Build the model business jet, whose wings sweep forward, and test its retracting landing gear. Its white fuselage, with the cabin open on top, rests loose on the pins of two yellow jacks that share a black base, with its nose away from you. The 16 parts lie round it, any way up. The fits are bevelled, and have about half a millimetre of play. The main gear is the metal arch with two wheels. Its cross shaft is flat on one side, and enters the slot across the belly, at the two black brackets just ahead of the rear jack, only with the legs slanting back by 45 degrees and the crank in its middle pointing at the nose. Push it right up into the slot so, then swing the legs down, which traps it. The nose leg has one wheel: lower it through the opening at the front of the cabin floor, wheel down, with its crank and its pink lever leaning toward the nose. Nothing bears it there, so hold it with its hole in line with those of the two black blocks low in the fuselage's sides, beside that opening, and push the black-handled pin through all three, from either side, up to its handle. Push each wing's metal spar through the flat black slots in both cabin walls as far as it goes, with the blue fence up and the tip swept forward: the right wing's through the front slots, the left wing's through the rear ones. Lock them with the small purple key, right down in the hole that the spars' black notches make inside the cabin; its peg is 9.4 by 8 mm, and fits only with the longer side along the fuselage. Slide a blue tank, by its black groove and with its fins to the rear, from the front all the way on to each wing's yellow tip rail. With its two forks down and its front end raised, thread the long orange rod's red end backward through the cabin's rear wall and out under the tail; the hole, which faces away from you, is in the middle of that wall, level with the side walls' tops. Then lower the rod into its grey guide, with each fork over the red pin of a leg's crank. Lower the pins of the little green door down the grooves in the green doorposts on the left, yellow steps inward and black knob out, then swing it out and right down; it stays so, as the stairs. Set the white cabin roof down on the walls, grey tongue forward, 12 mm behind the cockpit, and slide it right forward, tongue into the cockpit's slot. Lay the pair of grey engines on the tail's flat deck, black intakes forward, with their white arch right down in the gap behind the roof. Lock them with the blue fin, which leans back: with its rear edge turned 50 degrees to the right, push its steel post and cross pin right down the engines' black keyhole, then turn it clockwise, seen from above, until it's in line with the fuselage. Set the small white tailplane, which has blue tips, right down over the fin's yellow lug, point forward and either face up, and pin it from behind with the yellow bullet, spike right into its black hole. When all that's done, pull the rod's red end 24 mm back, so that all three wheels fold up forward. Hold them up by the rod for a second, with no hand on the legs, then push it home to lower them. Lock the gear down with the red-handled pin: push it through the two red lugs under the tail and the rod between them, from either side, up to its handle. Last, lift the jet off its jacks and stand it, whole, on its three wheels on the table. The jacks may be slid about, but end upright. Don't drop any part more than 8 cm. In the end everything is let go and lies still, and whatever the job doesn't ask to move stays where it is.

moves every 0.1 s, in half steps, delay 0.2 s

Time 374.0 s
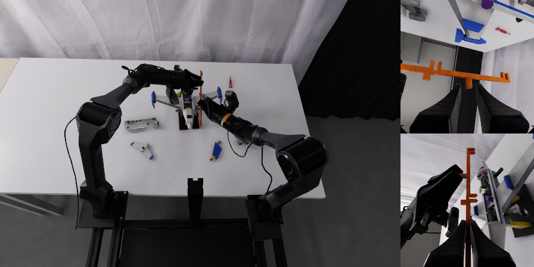C560 R504679385435526572537593500006 L504674408587541529463514592022

L498502499500500498500
L496504499499502496500
L496504499
L496504499
L497504497
L497504495
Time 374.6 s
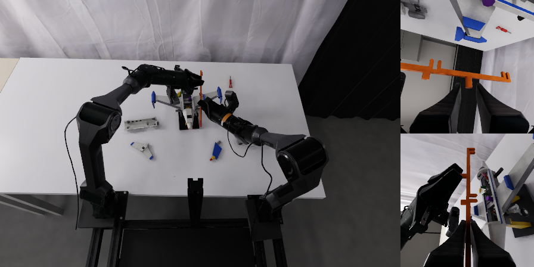C560 R504679385435526572537593500006 L504674408587539529463514592022

L497504495
L495502497
L496502499
hold
